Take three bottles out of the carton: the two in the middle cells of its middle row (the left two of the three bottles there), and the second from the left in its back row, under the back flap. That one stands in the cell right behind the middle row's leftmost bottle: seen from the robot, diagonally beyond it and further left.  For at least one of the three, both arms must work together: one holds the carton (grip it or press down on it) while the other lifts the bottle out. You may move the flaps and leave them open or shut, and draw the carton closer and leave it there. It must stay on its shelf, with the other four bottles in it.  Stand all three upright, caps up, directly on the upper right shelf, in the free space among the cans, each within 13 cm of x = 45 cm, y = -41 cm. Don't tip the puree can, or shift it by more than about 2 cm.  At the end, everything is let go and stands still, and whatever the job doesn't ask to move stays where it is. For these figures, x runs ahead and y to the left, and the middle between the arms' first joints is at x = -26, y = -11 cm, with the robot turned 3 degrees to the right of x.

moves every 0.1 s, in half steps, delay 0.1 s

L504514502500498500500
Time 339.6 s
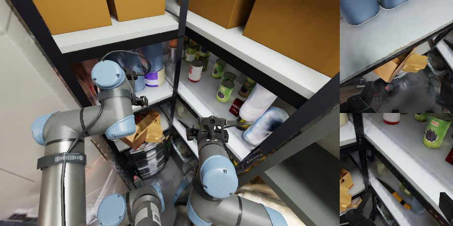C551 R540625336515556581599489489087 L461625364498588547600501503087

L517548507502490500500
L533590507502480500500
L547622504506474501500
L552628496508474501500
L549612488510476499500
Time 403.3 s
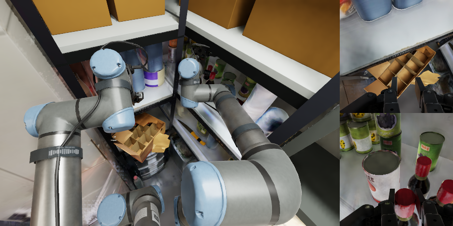C551 R548619430535553577591500458029 L459620362493590544599500515026

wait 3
R500504500
R500506500
R500510500
R500512500
R500510500500500500514
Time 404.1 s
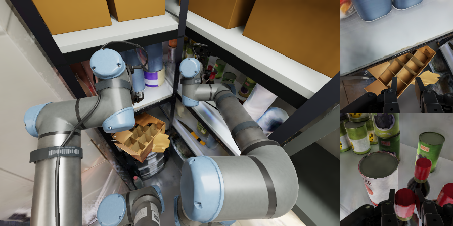C551 R549620431536553577591500458028 L459620362493590544599500515026

R500504500500500500509
R500502500500500500509
R500502500500500500506
hold
hold
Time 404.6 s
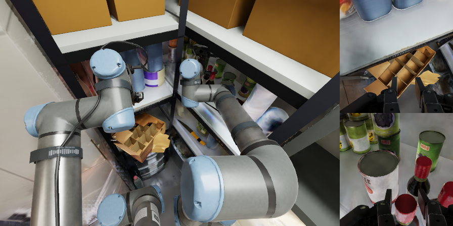C551 R549621431536553577591500458038 L459620362493590544599500515026

R493490487504500498500
R488480473510500495500
R483470463513500493500
R483470463513500493500
R488480477508500497500
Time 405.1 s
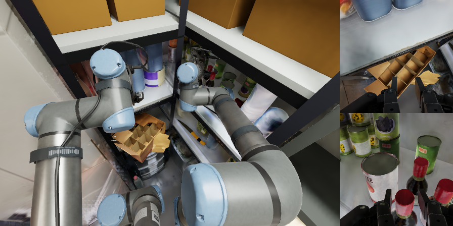C551 R547617427537548580591500458038 L459620362493590544599500515026

R495490488
hold
hold
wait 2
R480498476500498500500
R434500409500494500500
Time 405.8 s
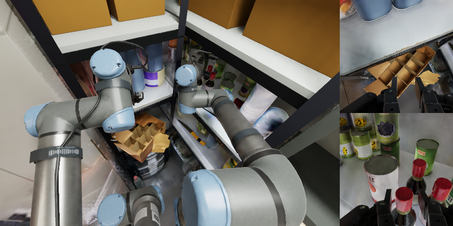C551 R546616425538546581591500458038 L459620362493590544599500515026

R386508323500486500500
R373522258502482498500
R393538242502480498500
R430546273502482498500
R465538346502486500500
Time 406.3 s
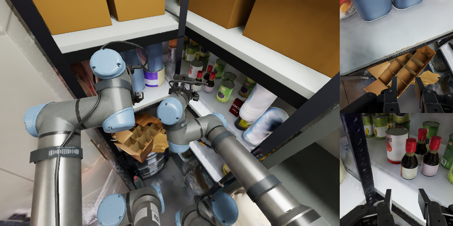C551 R524620382529545585595500468038 L459620362493590544599500515026

R488520431502494500500
R496506482
hold
hold
hold
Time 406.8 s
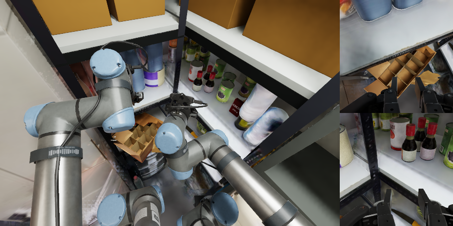C551 R521623367525544586596500472038 L459620362493590544599500515026

hold
hold
hold
hold
hold
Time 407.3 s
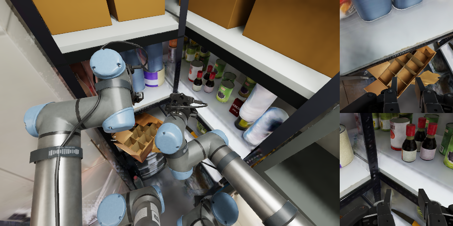C551 R521623367525544586596500472038 L459620362493590544599500515026

hold
hold
hold
hold
hold
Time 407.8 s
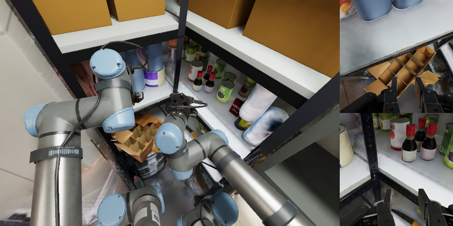C551 R521623367525544586596500472038 L459620362493590544599500515026

done
